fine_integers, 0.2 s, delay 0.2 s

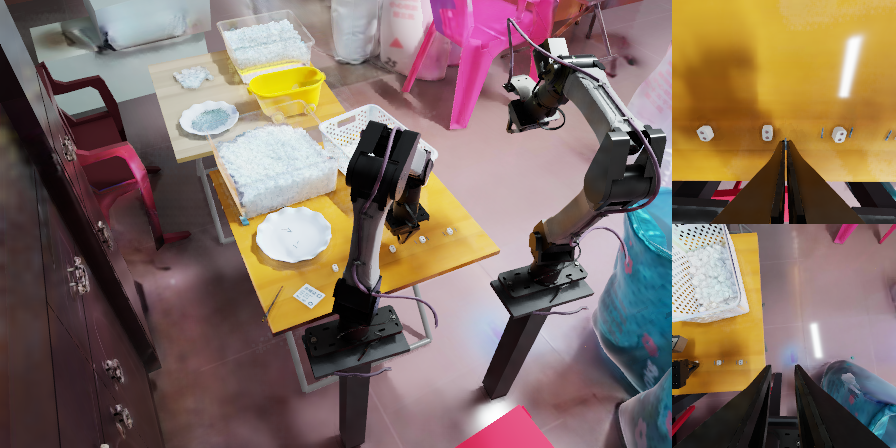R 274 -268 259, 48 2 -87, 3 -100 -1, 23. L 215 28 33, -1 0 -100, 9 -100 -1, 1. Camera -559 448 991, 66 -21 -72, -31 -95 -1
27447,-26786,25907,-30267,-429,-7830,2303,21499,2815,3322,-31335,-1378,77,111

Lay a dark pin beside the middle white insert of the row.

27448,-26784,25904,-30259,-443,-7818,2312,21528,2970,1423,-31336,-1164,174,0
